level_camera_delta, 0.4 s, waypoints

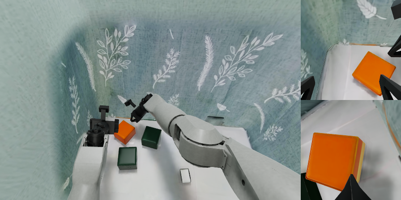R -117 788 524, -57 82 -5, 40 33 85, 0. L -230 666 435, -8 63 77, 99 12 1, 89. Base. Camera 903, 0 75 66, 100 0 0

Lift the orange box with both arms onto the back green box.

R500500500500500500500 L536539512502492449500 B500500500
